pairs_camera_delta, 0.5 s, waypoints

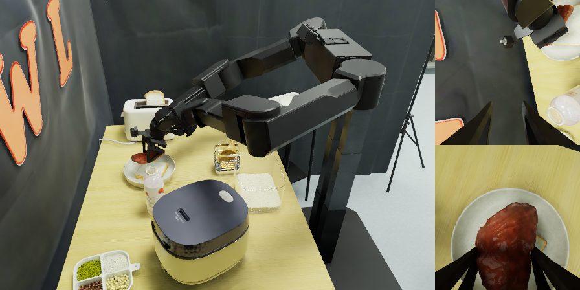R -275 43 1402, -43 83 34, -39 -52 76, 60. L -173 -66 1183, -83 22 52, 45 82 36, 35. Camera 922, 0 -83 -56

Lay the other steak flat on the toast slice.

R: position x=+1 y=+2 z=+3 rotation rx=+0.7 ry=+0.1 rz=-0.3 grip=-6 | L: position x=+1 y=-4 z=-9 rotation rx=+0.6 ry=+0.0 rz=+0.5 grip=+2
